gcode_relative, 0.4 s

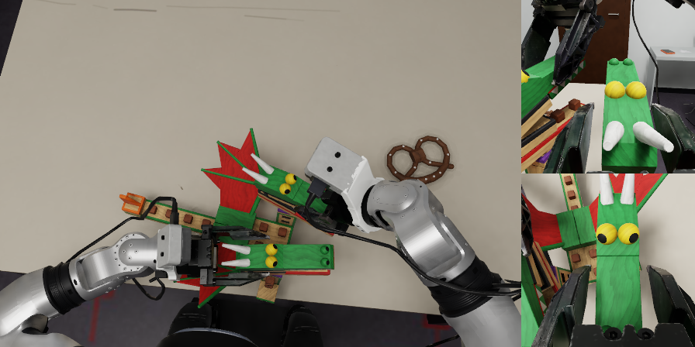R 282 -79 260, 26 60 -76, 91 -42 -2, 44. L 195 -22 249, 8 -99 8, -100 -8 0, 44. Camera 99 -30 919, 30 3 -95, 9 -100 0

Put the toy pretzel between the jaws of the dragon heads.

T1 G91 G1 X-2.0 Y-6.3 Z13.1 A0.0 B0.2 C0.2 S44.9
T2 G91 G1 X-1.8 Y30.9 Z-2.5
